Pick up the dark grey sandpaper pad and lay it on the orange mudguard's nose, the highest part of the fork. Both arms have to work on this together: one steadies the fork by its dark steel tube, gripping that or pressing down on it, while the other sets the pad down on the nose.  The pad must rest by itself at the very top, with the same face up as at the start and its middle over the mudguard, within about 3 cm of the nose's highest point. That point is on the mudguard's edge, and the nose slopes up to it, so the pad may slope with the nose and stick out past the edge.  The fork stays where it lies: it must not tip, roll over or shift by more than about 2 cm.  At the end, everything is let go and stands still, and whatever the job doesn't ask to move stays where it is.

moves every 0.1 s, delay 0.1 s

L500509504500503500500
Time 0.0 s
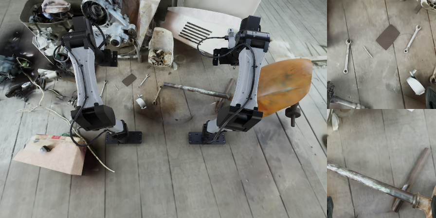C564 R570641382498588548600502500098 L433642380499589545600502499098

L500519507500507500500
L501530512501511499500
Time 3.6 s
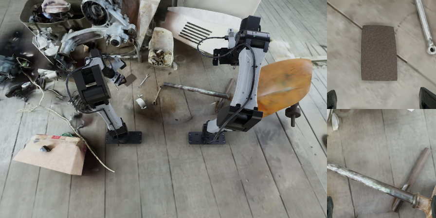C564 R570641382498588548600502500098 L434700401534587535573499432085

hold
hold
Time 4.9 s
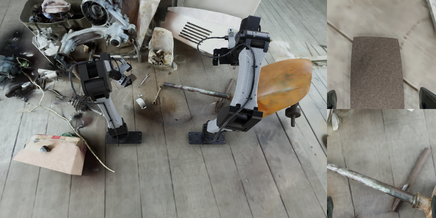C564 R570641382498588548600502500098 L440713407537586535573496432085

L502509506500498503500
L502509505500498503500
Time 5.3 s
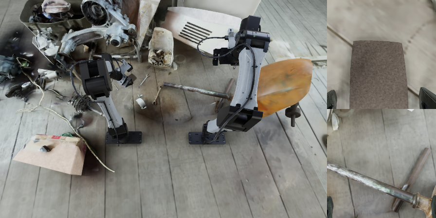C564 R570641382498588548600502500098 L441715408537586536573497432085

L501508504499498502500
L501507502498498502500
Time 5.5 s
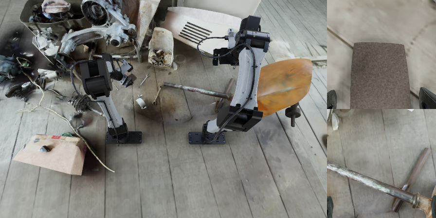C564 R570641382498588548600502500098 L441716409536586537573498432085

L500507499498498502495
L500507499497498502495
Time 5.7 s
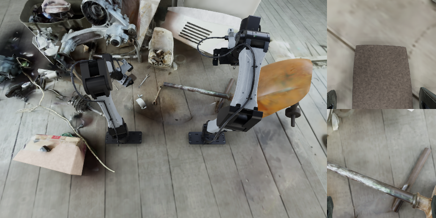C564 R570641382498588548600502500098 L441716410536585537573498432083

L501507498497499502492
L501507497497499502492
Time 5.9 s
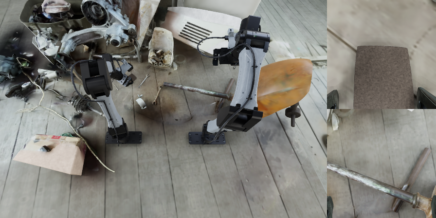C564 R570641382498588548600502500098 L441716410536585538574499432079

L501507496496499502492
L502506495496499501492
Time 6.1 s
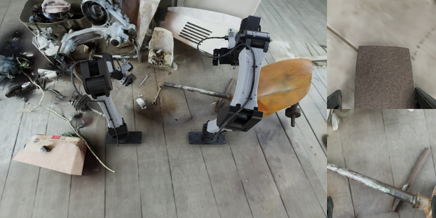C564 R570641382498588548600502500098 L440716411535586539574500433073

L502506494496500500492
L502506494496500500492
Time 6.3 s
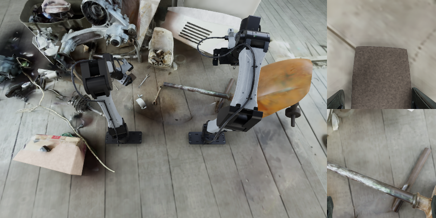C564 R570641382498588548600502500098 L440716411534586539574501433067

L501506494496500500492
L501506493496500500492
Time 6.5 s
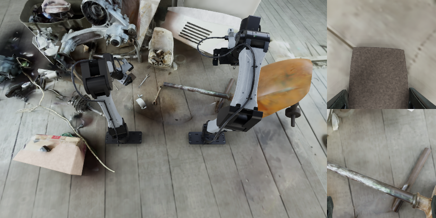C564 R570641382498588548600502500098 L441716411534586539574501433061

L501505494497500500492
L500505494497500500492
